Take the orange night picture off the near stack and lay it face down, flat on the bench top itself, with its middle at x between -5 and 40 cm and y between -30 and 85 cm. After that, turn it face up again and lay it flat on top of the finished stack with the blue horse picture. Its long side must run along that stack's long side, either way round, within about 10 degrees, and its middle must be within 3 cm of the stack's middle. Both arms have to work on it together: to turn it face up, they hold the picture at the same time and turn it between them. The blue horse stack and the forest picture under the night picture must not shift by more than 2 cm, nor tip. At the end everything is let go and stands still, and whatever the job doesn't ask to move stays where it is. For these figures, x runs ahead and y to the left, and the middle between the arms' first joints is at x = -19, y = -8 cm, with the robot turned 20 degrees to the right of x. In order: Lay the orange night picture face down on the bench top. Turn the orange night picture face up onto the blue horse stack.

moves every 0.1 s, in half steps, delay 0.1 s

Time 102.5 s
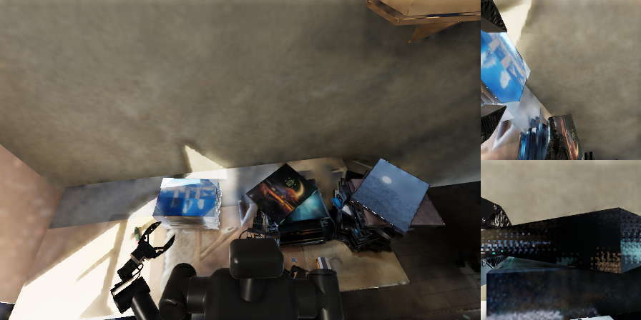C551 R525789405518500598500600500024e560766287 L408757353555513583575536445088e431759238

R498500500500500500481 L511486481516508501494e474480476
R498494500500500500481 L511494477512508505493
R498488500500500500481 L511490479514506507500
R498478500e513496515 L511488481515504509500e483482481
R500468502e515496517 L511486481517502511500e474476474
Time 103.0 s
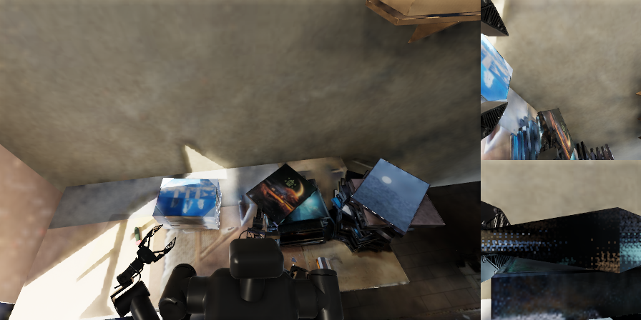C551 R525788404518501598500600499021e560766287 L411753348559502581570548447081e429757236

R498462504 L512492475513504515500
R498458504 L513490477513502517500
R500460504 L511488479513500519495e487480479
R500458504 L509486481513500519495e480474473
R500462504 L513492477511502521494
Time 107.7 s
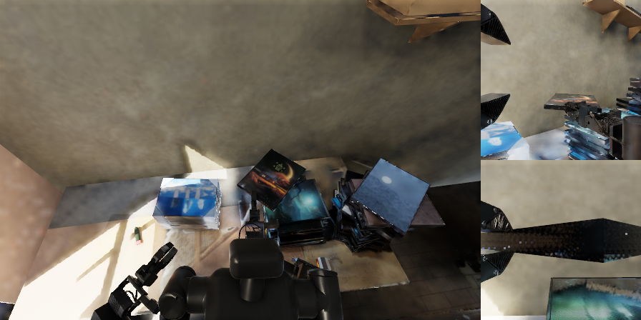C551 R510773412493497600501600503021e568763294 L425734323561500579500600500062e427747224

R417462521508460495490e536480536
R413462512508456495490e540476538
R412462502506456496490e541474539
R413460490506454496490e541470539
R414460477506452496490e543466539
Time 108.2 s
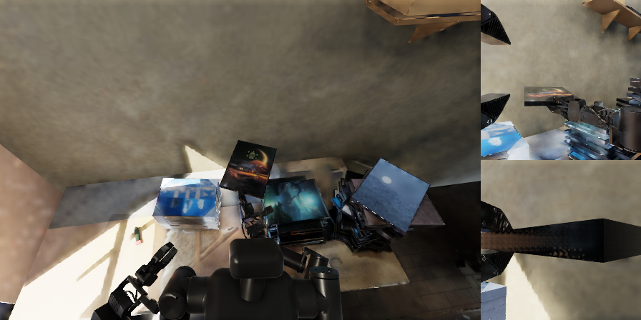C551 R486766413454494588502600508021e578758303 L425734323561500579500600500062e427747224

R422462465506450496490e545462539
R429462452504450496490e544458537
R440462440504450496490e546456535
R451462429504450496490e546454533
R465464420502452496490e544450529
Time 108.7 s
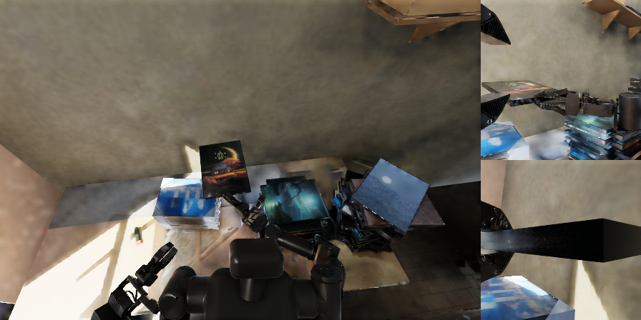C551 R468759400421494561501599511021e588749311 L425734323561500579500600500062e427747224

R479464415500454496490e544450525
R488464409498454496490e542450523
R502462406498454496490e539448520
R514460405496458498490e539450516
R522458406496460498490e537450512
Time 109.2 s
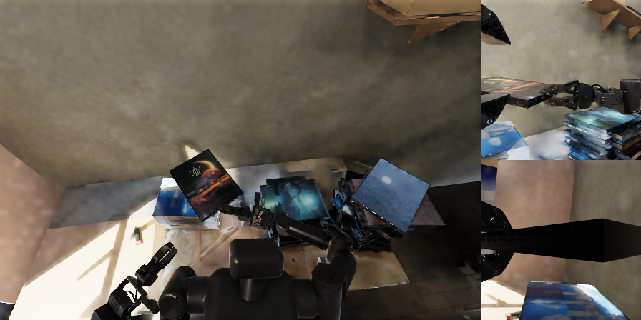C551 R464751371402499517501600509021e600735316 L425734323561500579500600500062e427747224

R528458408496462498490e533452508
R534456412494466500490e532456504
R541458419494468500490e530458502
R541458425492470501490e526462500
R540458435494476500490e522466499
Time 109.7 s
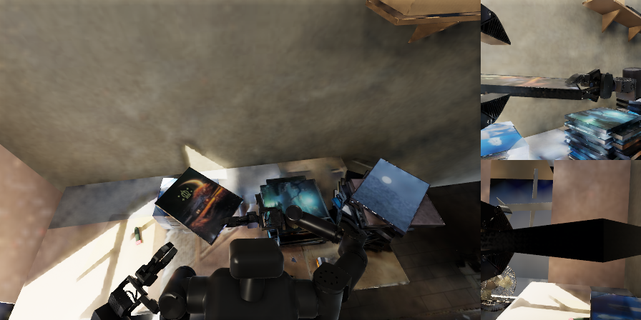C551 R473742347401501484501600504021e608725318 L425734323561500579500600500062e427747224

R538462443494480500490e522470497
R535464452494482502490e516474497
R528468464494486502490e512480499
R518474475494490502490e508486499
R511482487496496502490e504492500
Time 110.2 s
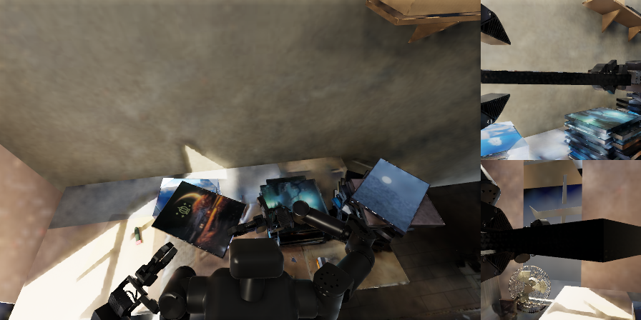C551 R482736334405501469501600501021e612719317 L425734323561500579500600500062e427747224

R504486498e502496498
R500488502
R498490502
R498490504
R498490504
R498490504
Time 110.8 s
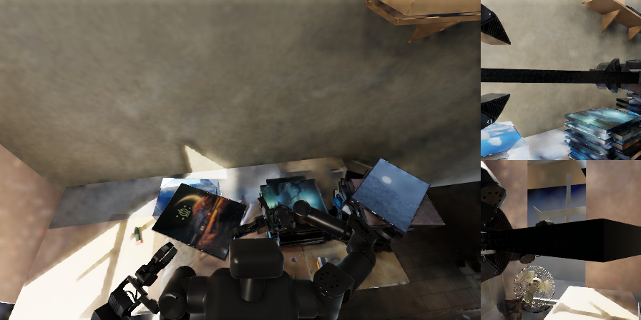C551 R482736334405501469501600501021e612718317 L425734323561500579500600500062e427747224

R498494502
R500496502
hold
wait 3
L504500506
L507500512
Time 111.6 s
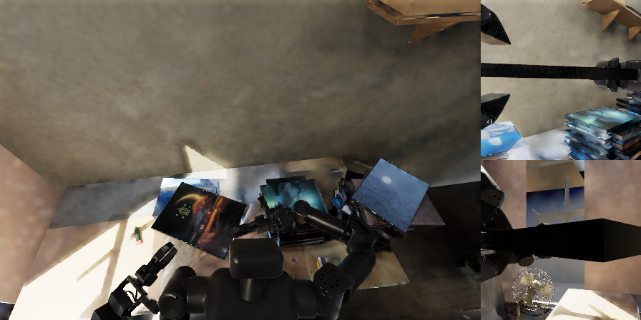C551 R482735334405500469500600500021e612718317 L425735324561500579500600500062e427747224

L513500517500500500492
L517502519500500500492
L519500521500500500490
L517500521500500498494e504500500
L517500521500500498494e502498498
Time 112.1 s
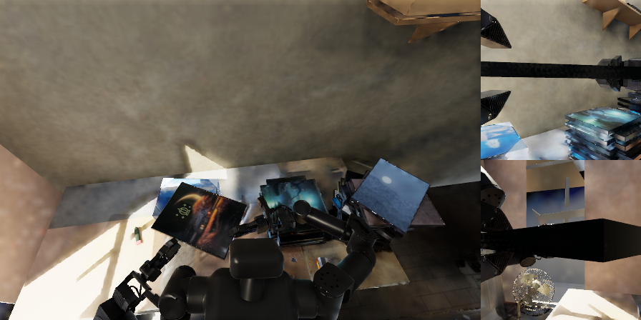C551 R482735334405500469500600500021e612718317 L428735328561500580500600500053e428749226

L517500519
L519498519500500500494
L519498521
L517500521500500500494e498498500
L517500521e494494496
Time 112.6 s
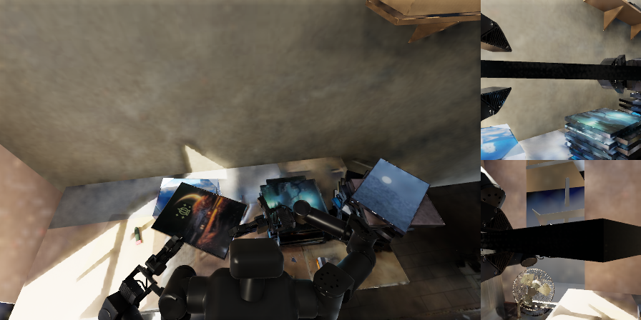C551 R482735334405500469500600500021e612718317 L433734334560499580500600501044e429750227

L517502515
L515500511
L508498507500500498460
L502500504500500498460e496494494
L502500500500500500470e494492492
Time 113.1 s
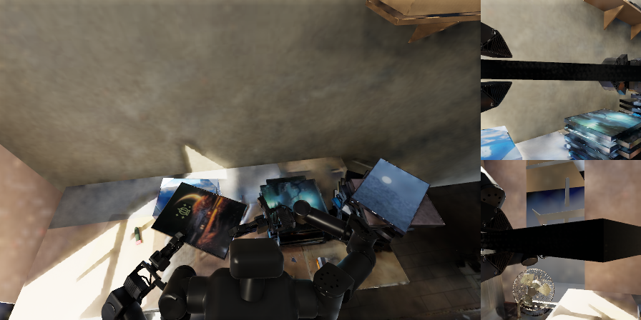C551 R482735334405500469500600500021e612718317 L435735337560500580500600500026e428750227

L502500498500500500480
L502498500500500500480
L500498500500500500480
R500500498500500500535
R500500498500500500535
R500502500502498498530
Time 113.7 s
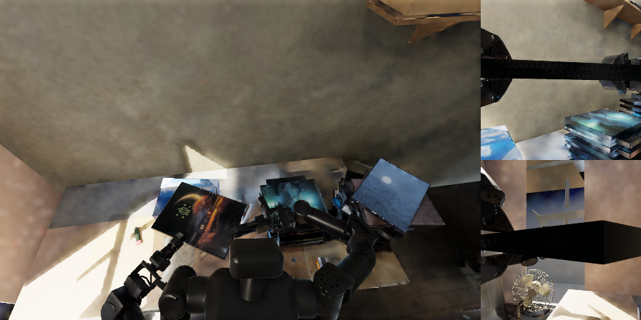C551 R482733334405499469499600500042e612718317 L435735337560501580500600499021e428749226

R500508502502500498513 L500496500
R500506500
R500504498
hold
hold
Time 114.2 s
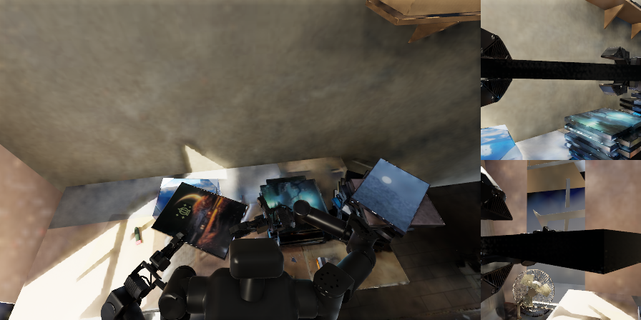C551 R482734334405500469500600500055e612718317 L435735337560500580500600500021e428749226

R504502502
R508502503
R516502507
R523500509 Le485482485
R525498510 Le483478483
R525498510 L502508496
R527498512
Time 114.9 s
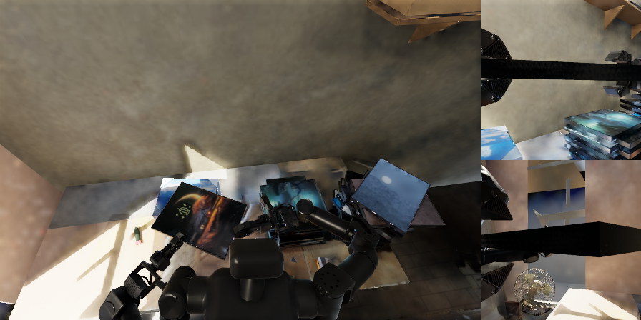C551 R487735335405500469500600500055e614717315 L435735337560501580500600499021e426747224

R527498512
R527498512 Le483476483
R527498510 Le479472481
R527498512500500500505 L502504498489502489490
R525496514500502500505 L500500502482500475490
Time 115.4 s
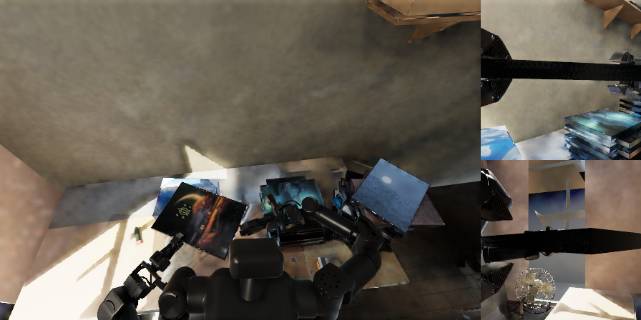C551 R494735337405500468500600500055e616715314 L435734337560500580502600499021e423742222

R523494519 L502504500465500456490
R521494519500504500500 L504506498450502439490e439386448
R519492521 L510514493441504430490e429370456
R519490521500504500500 L512518493437504424490
R517488523502506500500 L512520493435504422490
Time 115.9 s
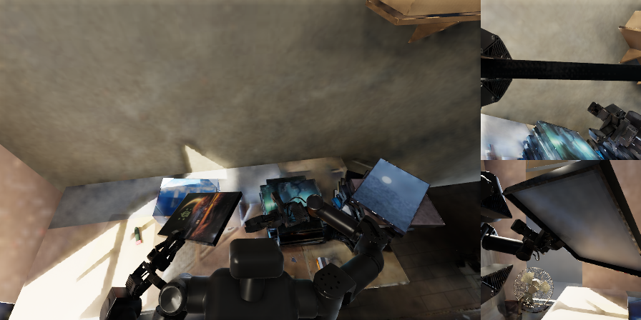C551 R499734342404500471500600499059e617714313 L434732338560498580551579465021e413723213

R519490523502506500500 L514518493435504424490
R519490523500506502500 L514518493435504426490
R519488523 L514518495435502426490e463400512
R519490521500506500500 L514520495433502426490e469408518
R517490521500506500500 L514514495437504430490
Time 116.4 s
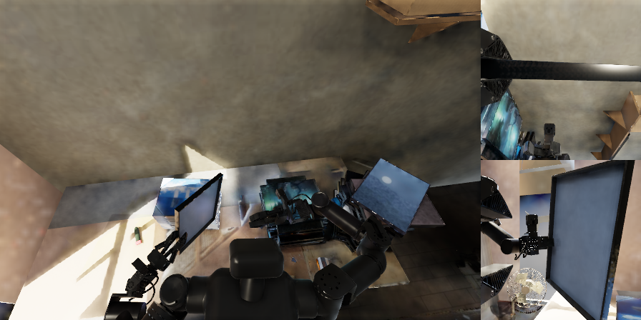C551 R504732347403500475500600500059e619712312 L433733338560497580580496440021e401697214

R511494513 L514516495462504462490
R509492513502502500500 L516520495464504466490
R511490513502504500500 L508516497455502451490
R513492513 L514516495457504457490e486448525
R513494513500504500500 L516518495460504462490e489456521
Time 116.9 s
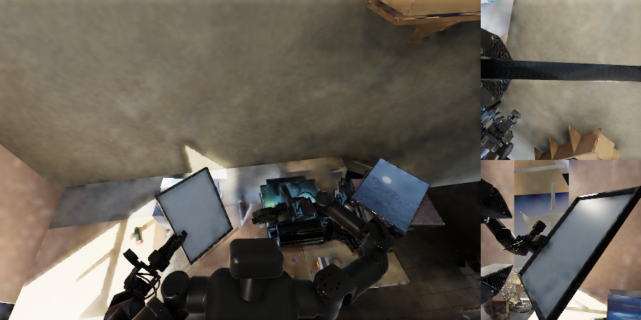C551 R507730350402500478500600500059e620711311 L433733337559496580561437452021e395682220

R511492513 L512516495462504464490
R511492513 L514518493464506466490
R509494511500502502500 L516520493468506472490
R505494510 L516520493472506476490
R505496508500502500500 L516520493475506480490
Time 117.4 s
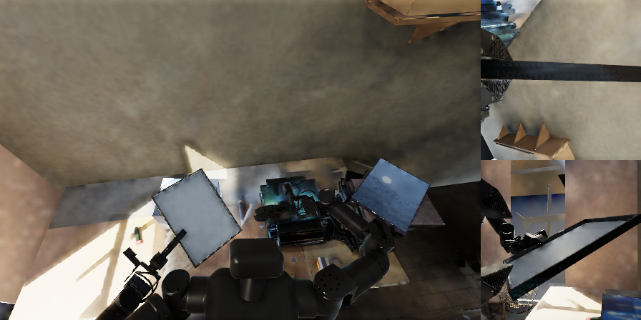C551 R510729353402500480500600500059e620710310 L433732338559496581532409473021e392673225

R506496506 L514522493475506484490e493490512
R506494506 L513520491477506485490e495492510
R506496508500502500500 L512518493479506485490
R505494508 L511522491479506485490
R504496506 L515522491486506493490
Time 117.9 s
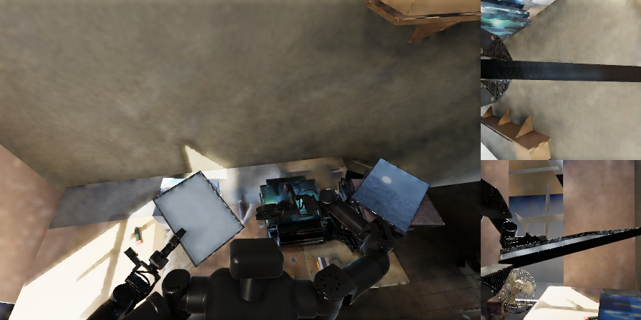C551 R511729355402500482500600500059e620709310 L433732338558496581510401489021e391670228

R504496506500502500500 L515522491488506499490
R504496506 L515520491488506497490
R506496506 L515522489488508497490
R506496508502502500500 L515522489488508497490
R506496508 L515520491488506497490
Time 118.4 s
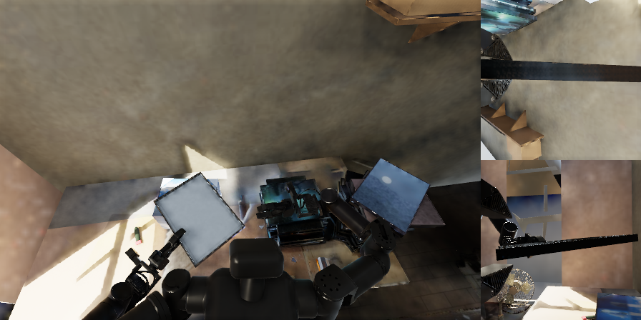C551 R512728356402500483500600500059e621709310 L433732338558496581503400494021e390670230

R506496508 L515520491488506497490
R504496506500502502500 L517522489488508497490
R502496504 L517522489490508501490
L515520489492508505490
L515520489492506505490
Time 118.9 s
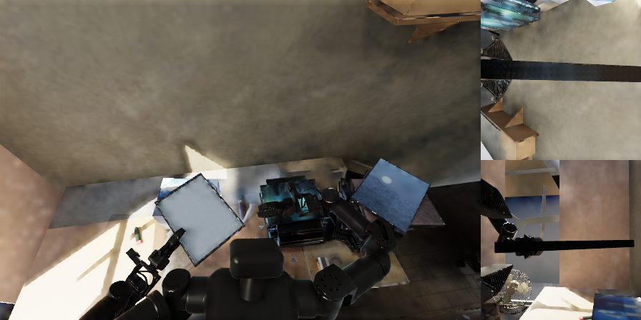C551 R513728357401500484500600500059e621709310 L433732338559496581498400497021e389669231

L515520489492506505490
L517520489492506505490
L512512493496504502490
L508508495
L506506496
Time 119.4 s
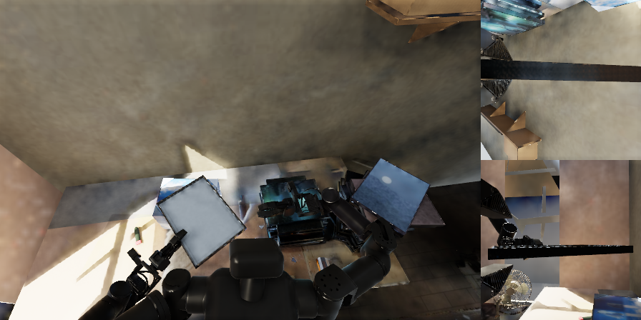C551 R513728357401500484500600500059e621709310 L435734337560499580500400500021e389669232

L502504498
hold
hold
L492502501e500502498
L472508504502492500490e502506494
L440514508504480500490e505514484
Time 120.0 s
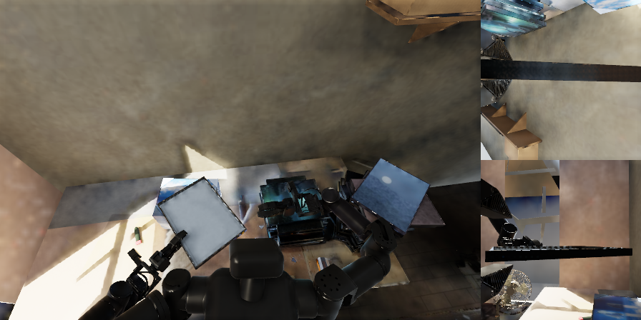C551 R513728357401500484500600500059e621709310 L434735337560500580500400500021e389669231

L412524504504472500490e510522475
L386534497506464502490e514532467
L367544484506456502490e518540463
L358556467504452500490e520546461
L356572447504450500490e523556458
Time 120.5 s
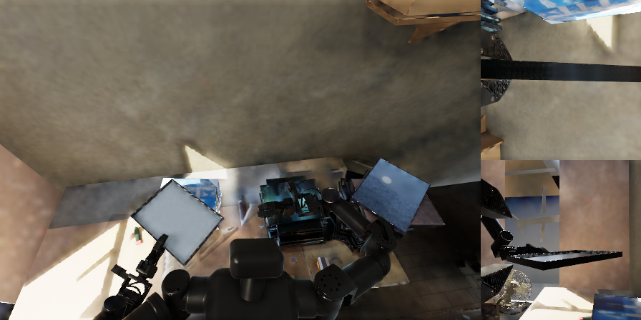C551 R513728357401500484500600500059e621709310 L408744335534497594501400497021e392676225

L363588427502450500490e526564460
L380602409500450500490e528570462
L401616394496450500490e532574464
L430628382494456498490e534578468
L462634378492460497490e536582474
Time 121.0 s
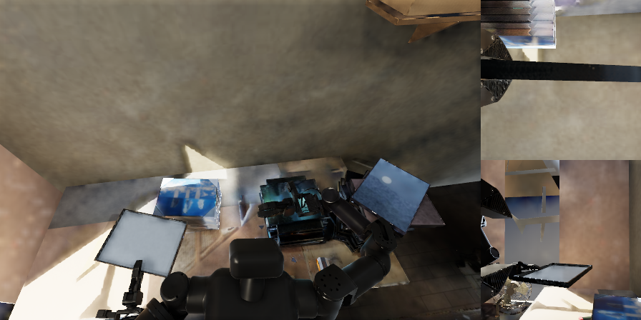C551 R513728357401500484500600500059e621709310 L375774309486500599503400500021e399694215

L492638382490466497490e537582482
L525634388488474497490e537582488
L548628399486480497490e538580494
L567618412488486497490e536576498
L578606427488492497490e534572504
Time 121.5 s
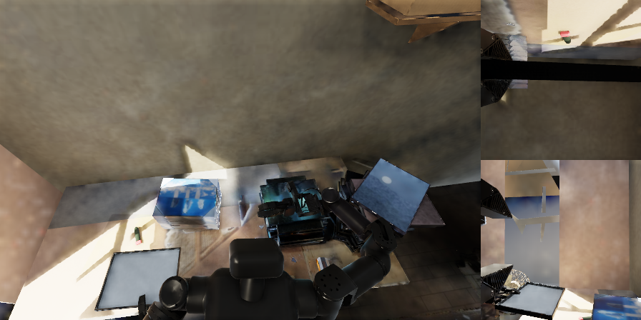C551 R513728357401500484500600500059e621709310 L380804282466511593500401512021e407711212

L583592443488496497490e532564506
L581576455492500497490e529556508
L576560467494504496490e525548510
L565546478494504498490e521538509
L547530485496504500490e514528507
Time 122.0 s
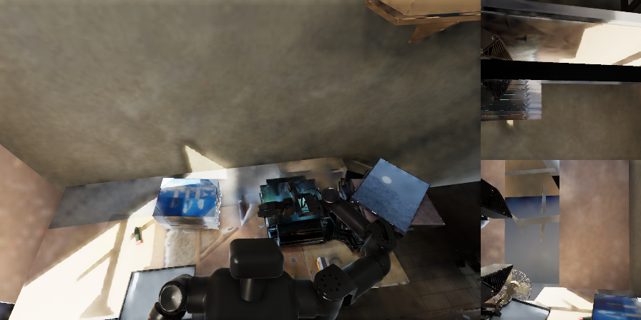C551 R513728357401500484500600500059e621709310 L399824268465521591498402521021e414725213

L530518492e508518505
L512506499e504508502
L504502502
hold
hold
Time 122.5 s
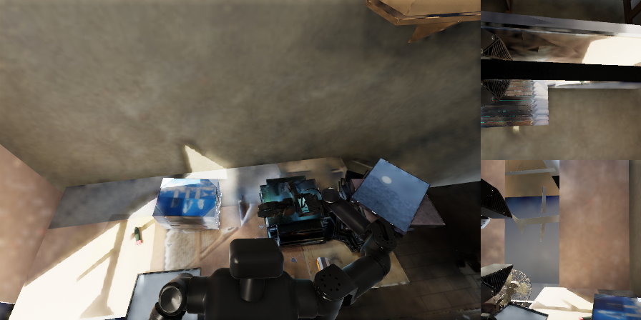C551 R513728357401500484500600500059e621709310 L404827267466522592498403522021e416729214

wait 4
R506496508500502500500 L500506500
R515494517500504500500 L500514500
R519490521500506500500 L502522500500500500504
R519490521 L502526502
R519492521500504498500 L502528502500500498514
R517490521500506500500 L502530500
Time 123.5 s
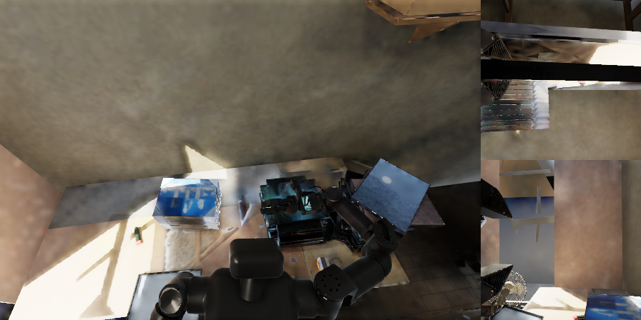C551 R518726362401500488500600500059e621708309 L404832267467522592498403522023e418733216

R515492517 L500530498496500498507
R515494515500504500500 L500530498494498498500
R509494511 L502520498
R506494508 L502520500496500498505
R504496506 L502522500494500498505
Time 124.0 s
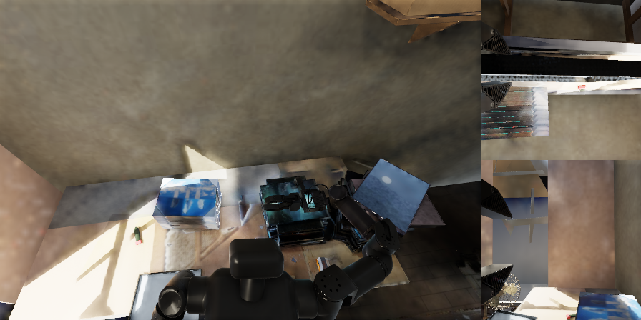C551 R521725365400500491500600500059e622707309 L404838267466524591498403524032e419737218

R502496504 L500522500494500498500
L500514498
L500514498496500500507
L502516496494498498507
L502516498494498498505
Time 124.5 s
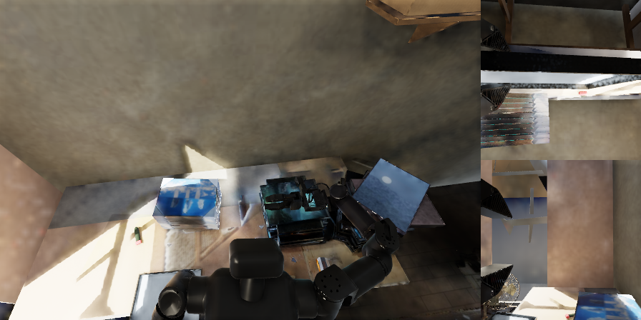C551 R521725366400500491500600500059e621707310 L403841267467527590498404528040e420739220

L502514496
L502514496
L502512498496500498509
L502512498496500498509
L500512498498500498506
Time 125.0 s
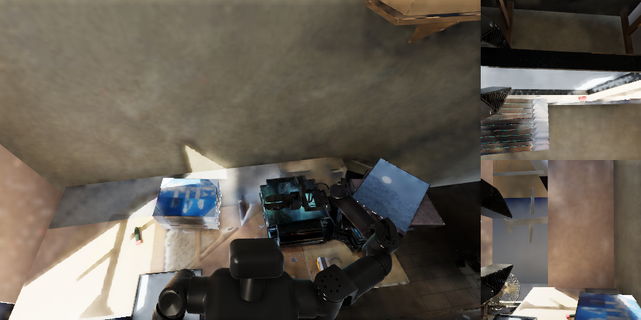C551 R521724366400500491500600500059e621707310 L404844267466529590498405530050e421740220

L500512498
L500512498496500500500
Re504490498 L502512498
Re504490498 L502510498
L502510500496498498518
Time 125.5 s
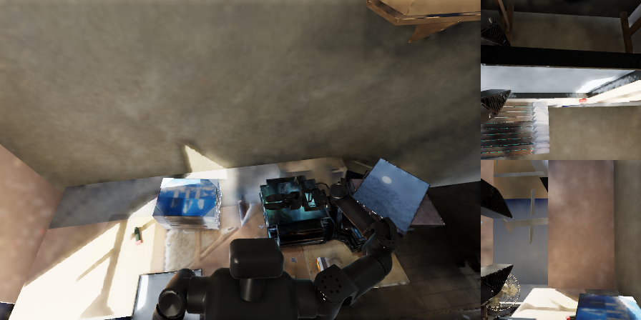C551 R521724366400499491499600500059e621706310 L403846267467530590498405531052e421742221

L500512500496498498518
L498510500498500498513
L498512500498500498505
L500508500
L500506498
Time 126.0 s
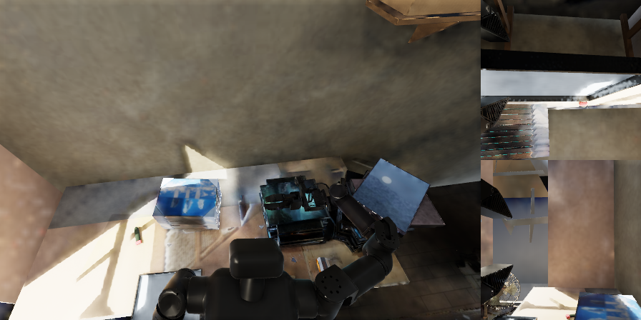C551 R521724366400500491500600500059e621706310 L403847268467531589498405532069e421742222

L500506496
L502504498
L502504498
L500504496
L500504494
L500502496
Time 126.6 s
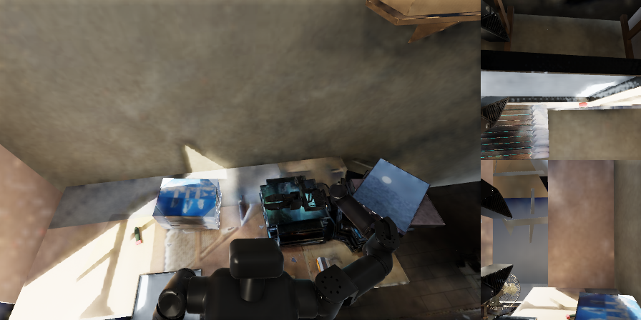C551 R521724366400500491500600500059e621706310 L403848268467531589497405532069e421743222

hold
hold
hold
L498494498500502500481
L498488496502502500481
L498478496504502502476
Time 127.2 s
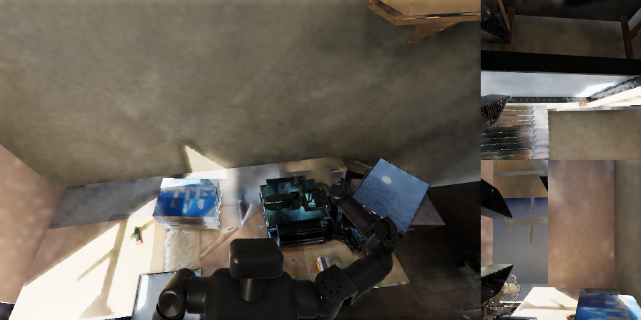C551 R521724366400500491500600500059e621706310 L403847267467531589497405532055e420742222

L500472498506500502486
L498470498508500501484
L498470498508502501489
L498470500508502501485
L498468500508500501489
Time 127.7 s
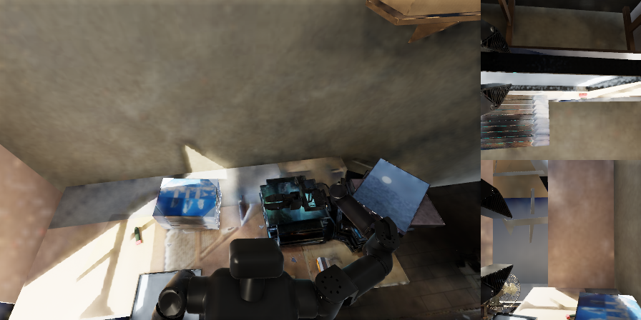C551 R521724366400500491500600500059e621706310 L403840267467526591498404527033e419738219

L500468502506500500482
L500470502506500500486
L498470500504500502484
L498472500502500502486
L498472498500500500486
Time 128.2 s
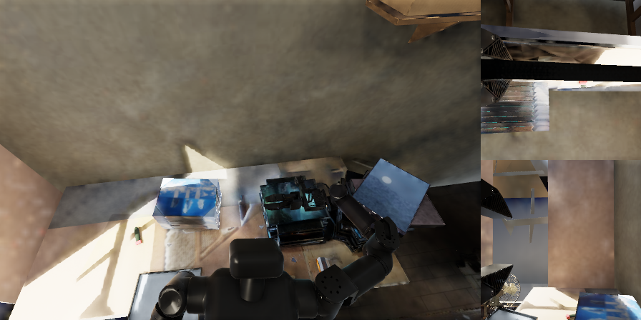C551 R521724366400500491500600500059e621706310 L403833267467522592498403522021e417734217

L498470498500500500487
L496472500500500502480
L496476500500502502480
L498484502502502502480
L498490504
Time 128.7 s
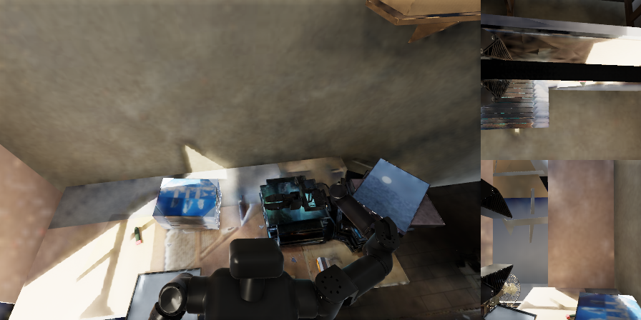C551 R521724366400500491500600500059e621706310 L403828267467523592497403524021e415729215

L498494504
L498494504
L498494504
L498494504
L500496504
hold
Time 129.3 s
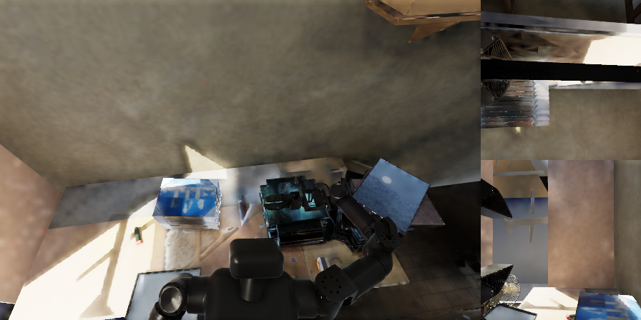C551 R521724366400500491500600500059e621706310 L403828267467522592498403523021e414728215

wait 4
L489482517504506502490e484494505
L470434560519524509490e445476518
L459378611533544516490e402456540
L477346642541560515490e378442566
L515342639543566509490e381440582
